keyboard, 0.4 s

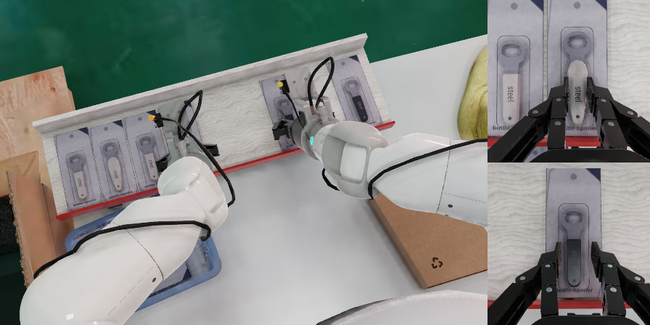R 98 1077 404, -13 88 47, 96 -1 28, 34. L -115 1087 341, -12 89 44, 96 -1 28, 20. Camera 1201, 0 96 28, 100 0 0

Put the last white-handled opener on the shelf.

R> f9 L> a1 f1 x2
